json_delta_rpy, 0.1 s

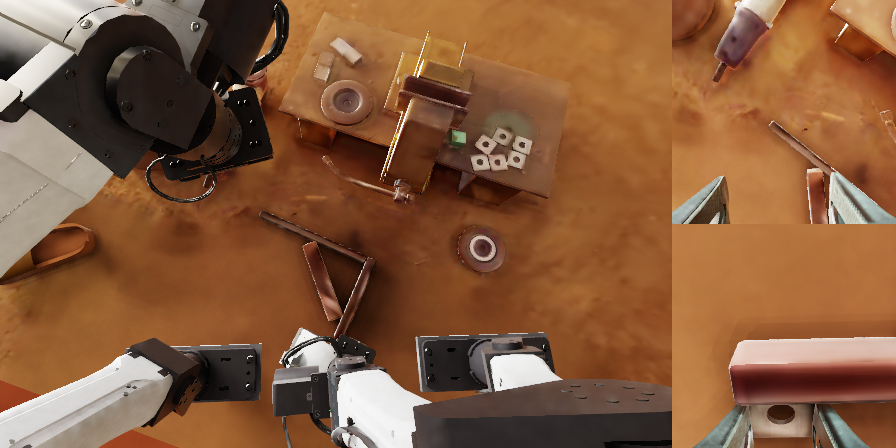R -10 -8 10, 1 2 -100, 89 -45 0, 32. L 281 128 306, 39 11 -92, 25 -97 -1, 50. Camera 82 11 650, 27 -2 -96, -4 -100 1

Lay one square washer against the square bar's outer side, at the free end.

{"right": {"position": {"x": -0.2, "y": 0.4, "z": 0.4}, "grip": 0.00}}
